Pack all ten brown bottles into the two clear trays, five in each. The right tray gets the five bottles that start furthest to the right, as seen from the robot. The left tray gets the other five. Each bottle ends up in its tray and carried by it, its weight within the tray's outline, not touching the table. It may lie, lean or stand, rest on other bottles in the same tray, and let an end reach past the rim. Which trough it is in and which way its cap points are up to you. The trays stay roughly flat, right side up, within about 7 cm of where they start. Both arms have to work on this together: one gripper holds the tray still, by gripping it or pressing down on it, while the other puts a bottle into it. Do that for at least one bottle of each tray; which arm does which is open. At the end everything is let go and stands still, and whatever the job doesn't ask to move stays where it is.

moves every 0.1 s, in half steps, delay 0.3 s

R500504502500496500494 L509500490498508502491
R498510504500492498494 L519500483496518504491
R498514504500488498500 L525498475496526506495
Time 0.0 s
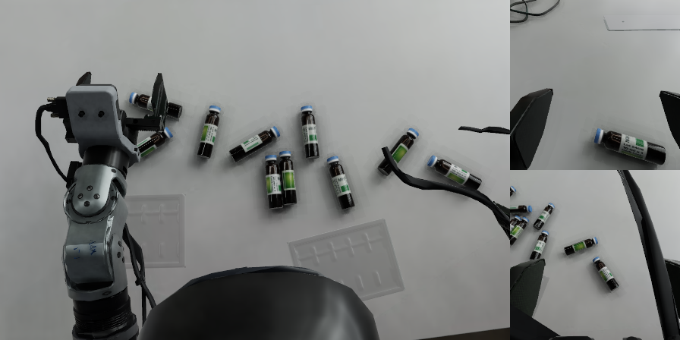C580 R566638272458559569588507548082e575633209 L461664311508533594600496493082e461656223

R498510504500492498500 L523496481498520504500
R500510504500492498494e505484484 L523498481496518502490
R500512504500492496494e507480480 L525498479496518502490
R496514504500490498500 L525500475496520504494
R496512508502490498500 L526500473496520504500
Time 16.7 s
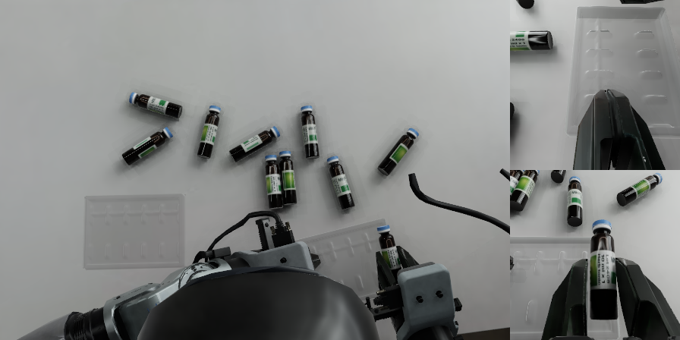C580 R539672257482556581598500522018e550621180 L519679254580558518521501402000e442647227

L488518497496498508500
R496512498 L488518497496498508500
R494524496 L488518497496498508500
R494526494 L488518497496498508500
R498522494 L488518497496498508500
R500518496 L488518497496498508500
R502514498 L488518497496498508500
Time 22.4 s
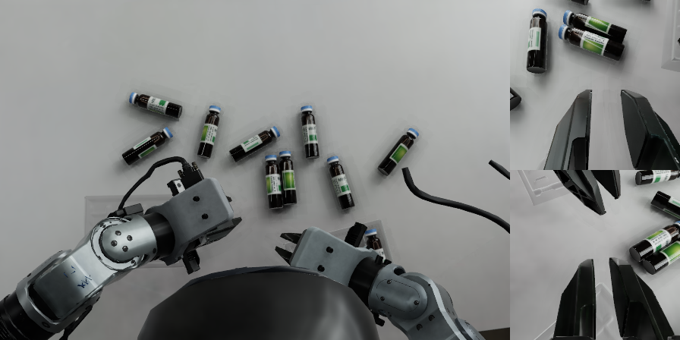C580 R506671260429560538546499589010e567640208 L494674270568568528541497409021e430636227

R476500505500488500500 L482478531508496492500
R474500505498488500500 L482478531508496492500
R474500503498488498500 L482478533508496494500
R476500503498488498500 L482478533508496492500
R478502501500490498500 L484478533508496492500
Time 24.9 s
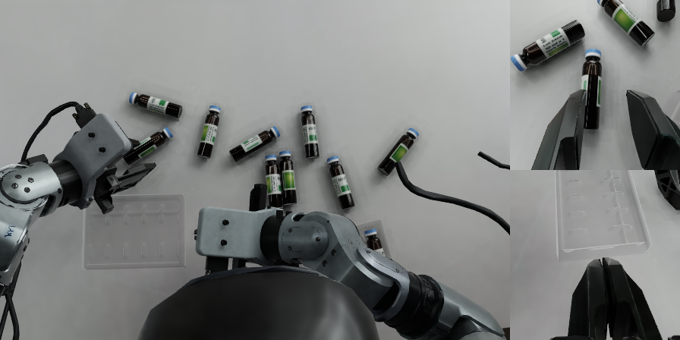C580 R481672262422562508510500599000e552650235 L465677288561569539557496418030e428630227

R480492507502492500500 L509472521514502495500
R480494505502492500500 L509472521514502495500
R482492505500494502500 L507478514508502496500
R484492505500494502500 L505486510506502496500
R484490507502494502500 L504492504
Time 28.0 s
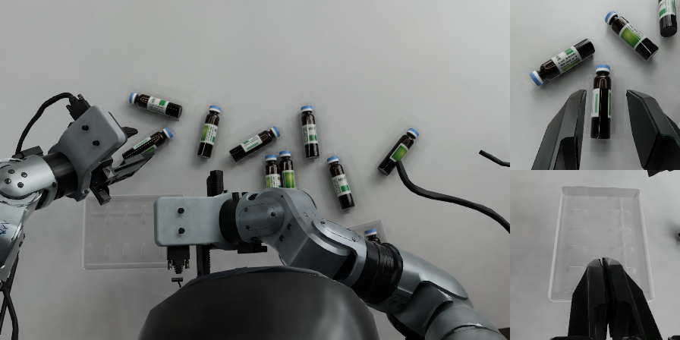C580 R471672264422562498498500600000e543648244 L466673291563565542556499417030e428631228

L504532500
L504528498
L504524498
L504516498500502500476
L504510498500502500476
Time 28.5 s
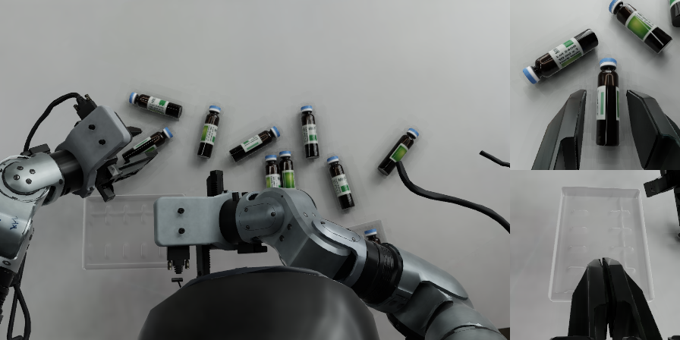C580 R471672264422562498498500600000e543648244 L466679292564565541555499416030e430633230

L504504498500502500488
L506504496498502500489
L506504496498502500489
L504504496498502500489
L504492496
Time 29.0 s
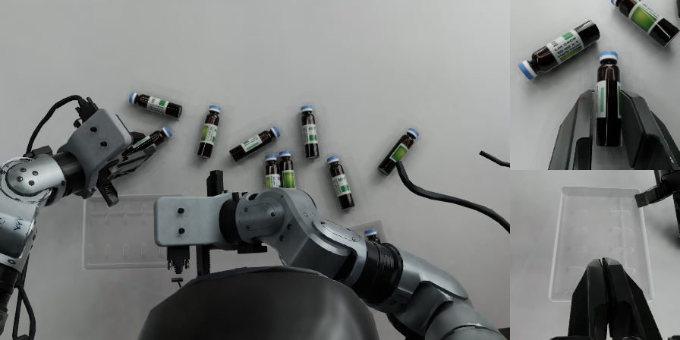C580 R471672264422562498498500600000e543648244 L466681293564565541555500416018e430634230

L502480498
L502468498
R500500502 L502458504
L502466506
R500502502 L496470500506488500490
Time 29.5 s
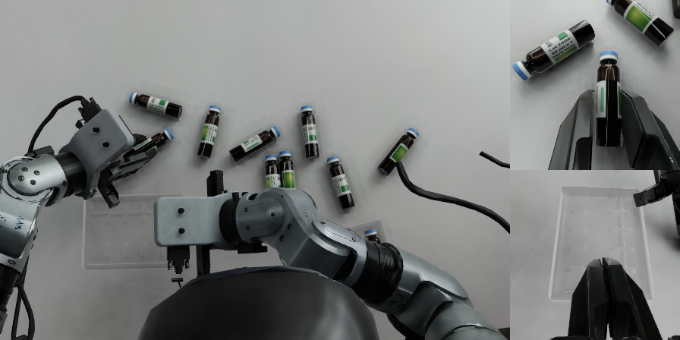C580 R471672264422562498498500600000e543648244 L466680292564566539554498416018e430634230

L490470491508476500490
R500504500500502500500 L490468491508474500490
R500506502 L492470492510472501490
R500506502 L489476489510470501490
R500506500 L489482487508474500490
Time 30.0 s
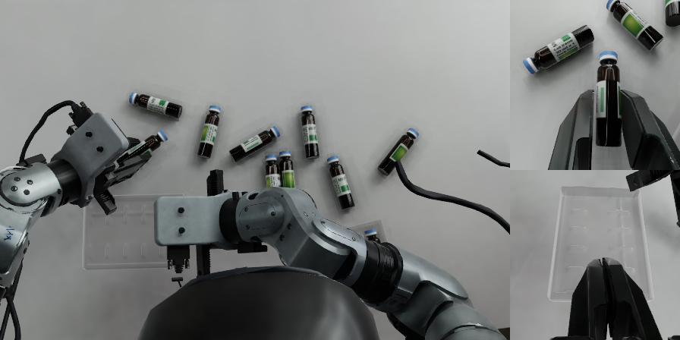C580 R471672264422562498498500600000e543648244 L465676290561567543559499419018e428631227

R500508500 L488478491510474501490
R500510500 L485480487510472503490
R500510500 L485482485510474503490
R500512500500504500500 L487482485510474503490
R500512500 L485482485510472503490
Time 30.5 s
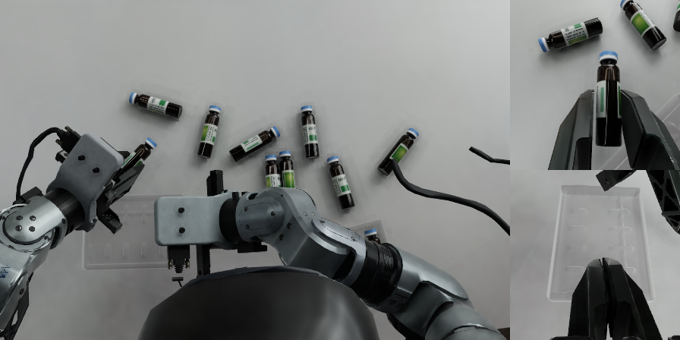C580 R470673264422562498497500600000e544649243 L462674285548566558576503435018e426629217

R500512498 L487484483510474501490
R498516498 L487484483510474501490e512508457
R498522496 L487484481510474501490e517508455
R498526496 L485486479510474503490
R498520496 L481490479510474505490
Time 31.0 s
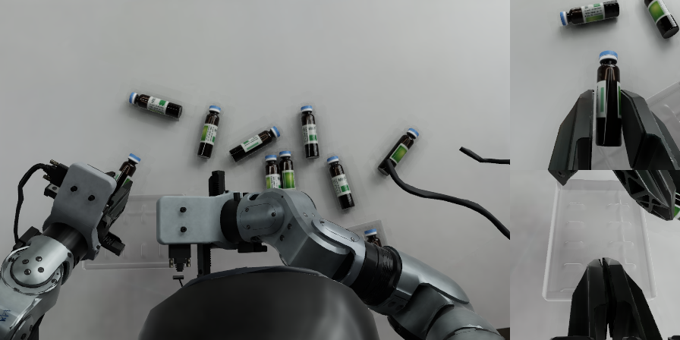C580 R471674264422562499499501600000e544649242 L459673280533565569587507452018e427628208

R500516496 L483490481510476505490
R500512496 L487488481508478502490
R500510496 L491490485508482502490
R500510496 L491492485506484502490
R502510496 L491494485506484502490
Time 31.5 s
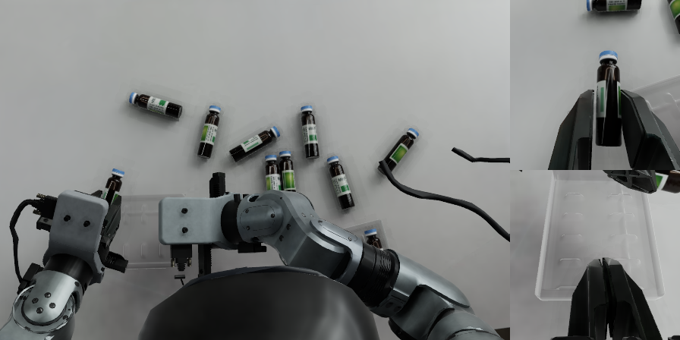C580 R471678264421562499499501600000e544649241 L455672275518562577595510470018e431629199

R502512494 L495496482504486500490
R504514494 L497494484504488500490e503488484
R504514494 L497496486504490500490e501486488
R504514494 L499496486504490500490
R506514494 L501498488502492498490
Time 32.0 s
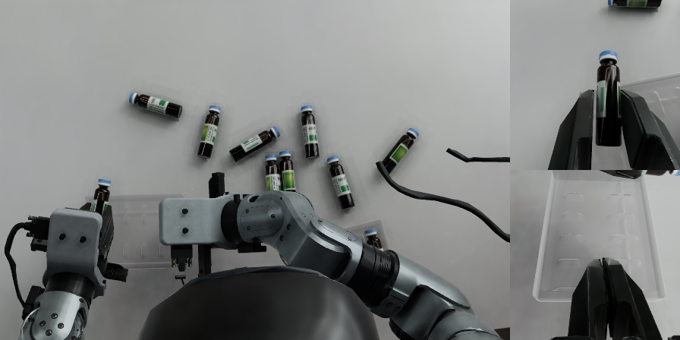C580 R470678265421561499499500600000e544649241 L452672271506560580598512483018e434629194

R506516494 L501498488502492500490
R506516494 L501498490502494500490
R506516494 L501498488502494498490
R508516496 L501498488502494498490
R508516498 L501498488502494498490e498490496
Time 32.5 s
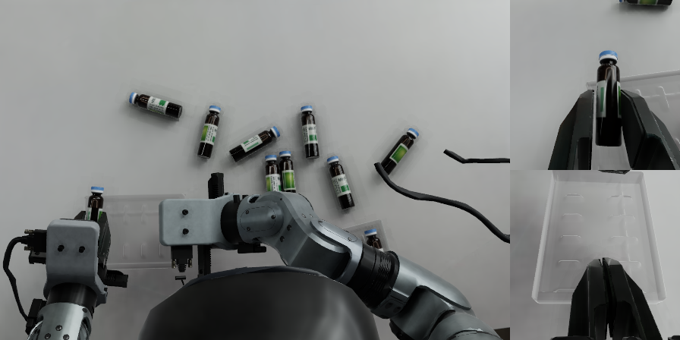C580 R470678265420560499499499600000e544649241 L451671269500558581599514490018e434627192

R506516496 L503498490502494500490e496488498
R508516496 L503498490500494500490
R508516496 L501502488500492498490
R508516496 L501500486500494498490
R508516496 L501500486500494498490
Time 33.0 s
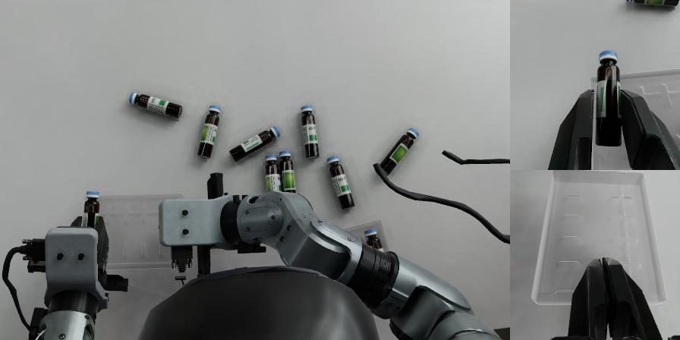C580 R470679265420560499498499600000e544649241 L450671268496557582599515495018e435626191

R508518496496502494500 L501498488502494498490
R508518496496502494500 L501498490502494498490
R510518497496502494500 L503498490e498492498
R510518497496502494500 L502500492e494492502
R510518497496502494500 L504500494
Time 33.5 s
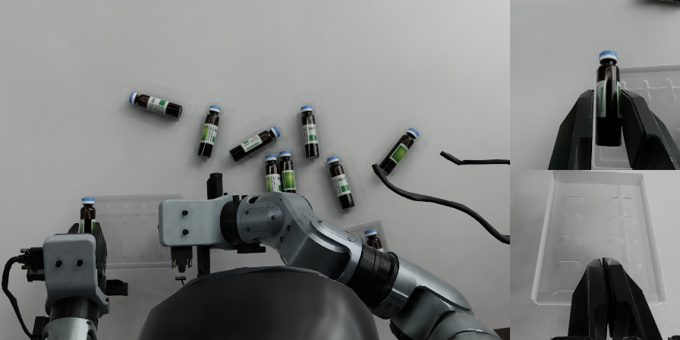C580 R469679265419559499498498600000e544649241 L449671266492557582599515500018e436626190

R508516496496502494500 L504502494
R510516497496502494500 L504504492
R510518497496502494500 L504502492
R510518497496502494500 L502500496
R510516497496502494500
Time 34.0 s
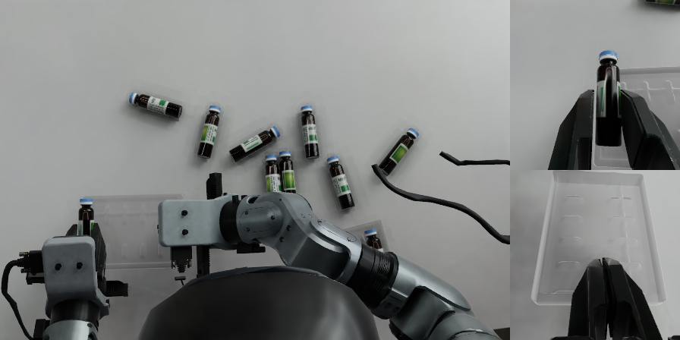C580 R469679265419559499498498600000e544649241 L449671266490556583599515501018e435625190

R510516497496502494500
R510516497496502494500
R510518497496502494500
R510518497496502494500
R510516497496502494500
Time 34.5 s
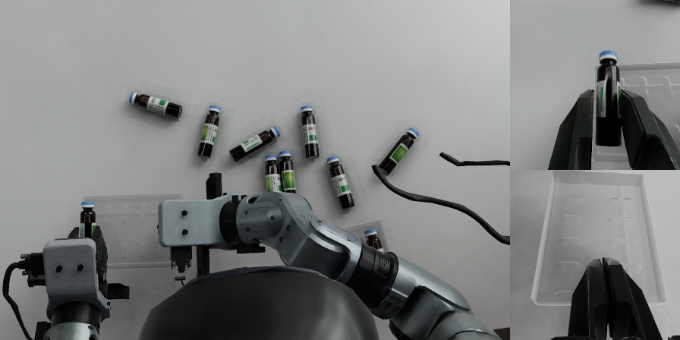C580 R469679265419559499498498600000e544649241 L449671265491556582599514501018e435625189

R510516497496502494500
R510516497496502494500 L500512500
R510518497496502494500 L500524498
R510518497496502494500 L500526498
R510518497496502494500 L500524496
R510516497496502494500 L500520498
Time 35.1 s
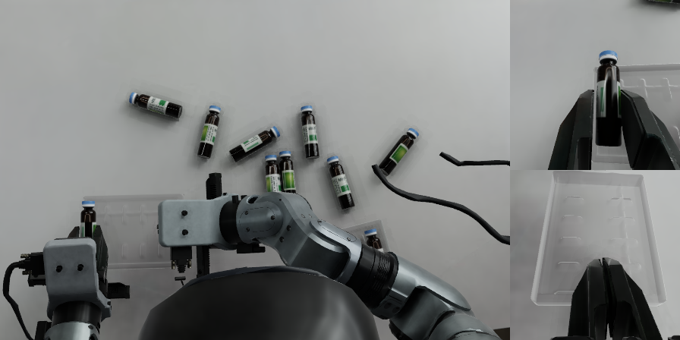C580 R469679265419559499498498600000e544649241 L449672265491556582599514502018e435625189

R510516497496502494500 L500516498
R510516497496502494500 L500514498
R510518497496502494500 L500508498500498500514
R510518497496502494500 L500506500500498500507
R510516497496502494500
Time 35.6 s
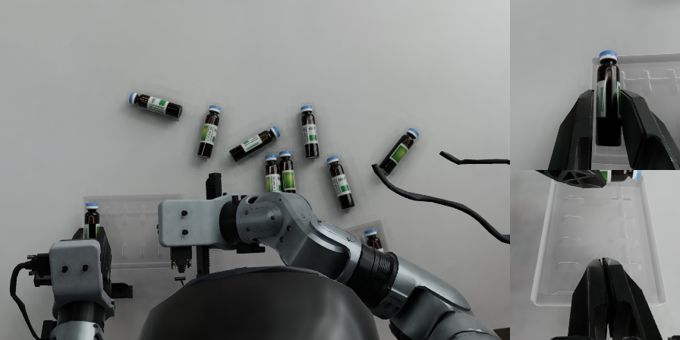C580 R469679265419559499498498600000e544649241 L449675265491556582599514502018e436628189

R510516497496502494500 L500504498
R510516497496502494500 L500506496
R510518497496502494500 L500506496
R510518497496502492500 L500504498
R510516497496502494500 L498490500
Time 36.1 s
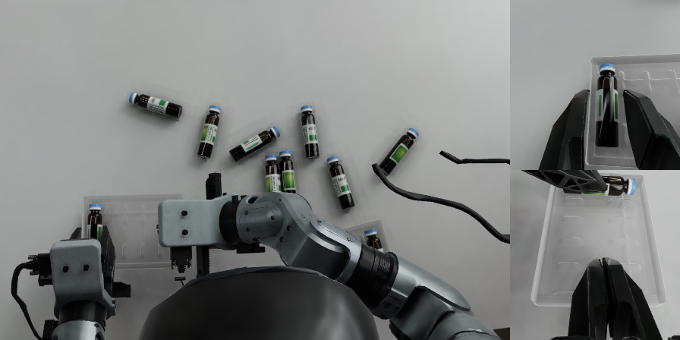C580 R469679265419558499498498600000e544649241 L449676265490556583599514502025e437628189

R510518497496502494500 L496478500
R510518497496502494500 L496468500
R510516497496502494500 L501468512498504498505
R512516497496502492500 L507472520496506498505e470484528
R512516497496502494500 L509480521496506498500e472488531
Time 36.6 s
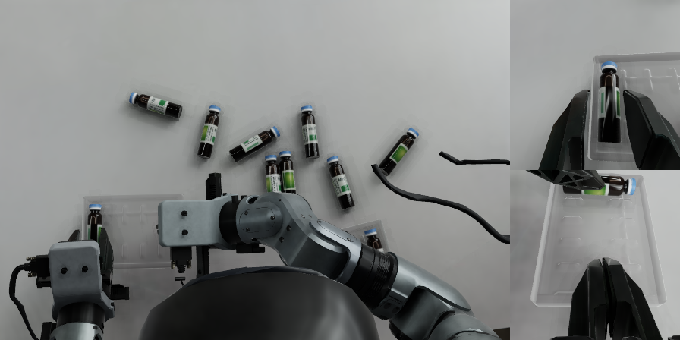C580 R469679265419558500498498600000e544650241 L449674265490556582599514502025e436627190

R506512496494502492500 L511490523496506496507
R502508496494502492500 L513496527496506496507
R502506498496502492500 L513498525494508498500
R498500498498502494500 L511502523492508498507
R494496498 L513502523492508498507
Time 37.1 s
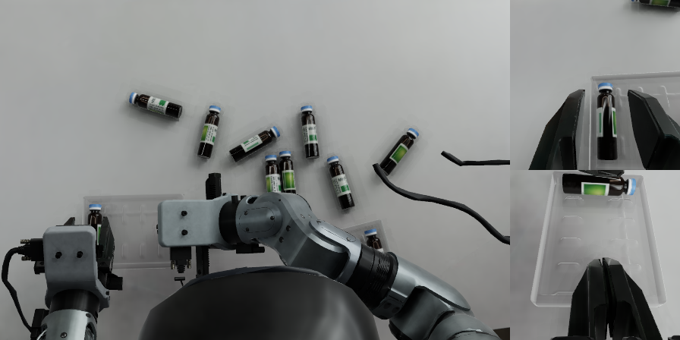C580 R469679265419559500498498600000e544649241 L450670269494558581599513498034e432625194

R490492497 L511502527494506498500
R492482498 L511504525492506498507
R494474500 L513506523490506497507e488504541
R496466500 L513506525490506499500
R492466502504498506500 L507508514492504500500
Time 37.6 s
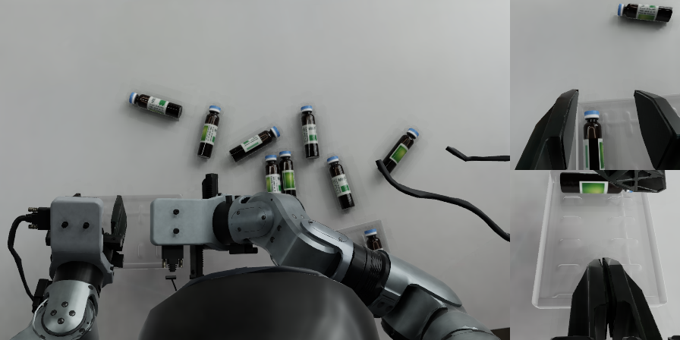C580 R468678264422562500500500600000e542649242 L453669275500560580599511492044e429628202

R498468506504498506516 L507508514494504500506
R503470510504498504516 L507504520494506500506
R509468513504496502512 L512502531494508498500
R503470510504498504500 L507504518494504498500
R505476510504498504517 L507506516494504500507
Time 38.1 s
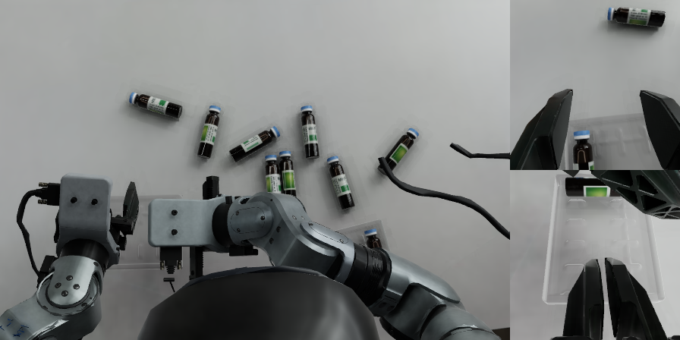C580 R469676264423564499500502600009e542649243 L456670280504564577599509487052e428629209

R509480511504498504517 L509504523494504498507
R515482513504496502510 L512502531494506498500
R507480512504496504500 L507504522494504498500
R509480513504496504517 L507504516494504500507
R515482515504496504517 L505502518496504500507
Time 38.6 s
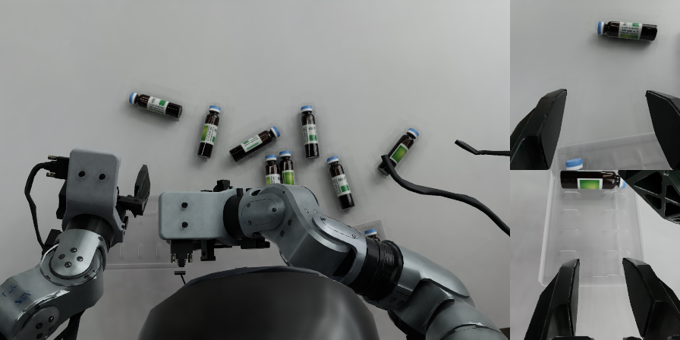C580 R473674266425566499500501600031e544648244 L458670285508566575598508483060e428632216

R521480517504496504509 L507500520
R521480517504496504500 L507500520498504498500
R519478517504496504500 L507498522
R515480515504496504500 L505498520498502498500
R515480517506496506517 L505498518498502498506
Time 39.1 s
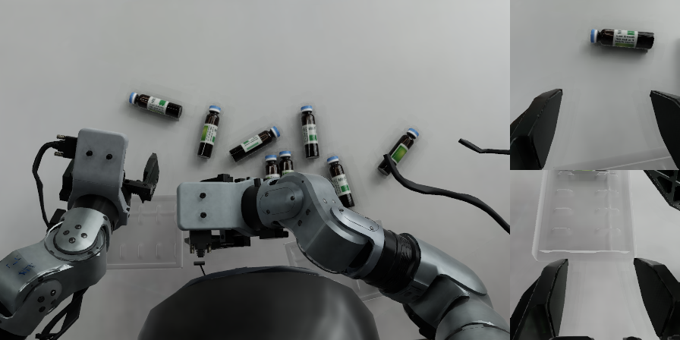C580 R479674268427568498499502600048e548647245 L460671289511568573598507479067e428633221

R517480519506496506517 L505498520496504498506
R521482519506496504510 L507496522
R523484517 L507496522498504500500
R523484517 L507498520
R523484517504498504500 L505496522498504498500
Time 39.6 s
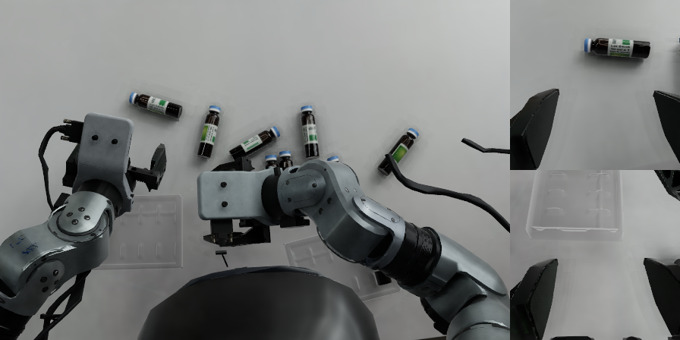C580 R484674270427569497497501600063e552645246 L462672293513569571597505477072e429634225

R513484515 L503496518
R515486515504498502516 L503494518500502498507
R517486517504496502516 L505494520500502498507
R525488519504498502510 L505492524
R525488521504498502500 L505492524500502500500
